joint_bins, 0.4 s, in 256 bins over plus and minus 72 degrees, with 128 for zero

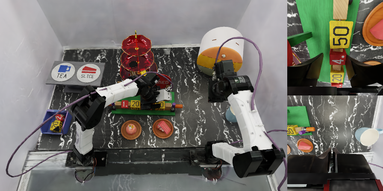R joints 6 64 70 -69 5 10, 220 -294 201, 45 -5 -89, -10 -99 0, 5. L joints -46 112 83 -40 12 43, 282 -12 51, 9 -39 -92, -99 1 -10, 60. Camera -189 3 940, 51 1 -86, -1 -100 -2

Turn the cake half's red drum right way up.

128 128 128 128 128 128 11 127 126 126 129 128 127 217
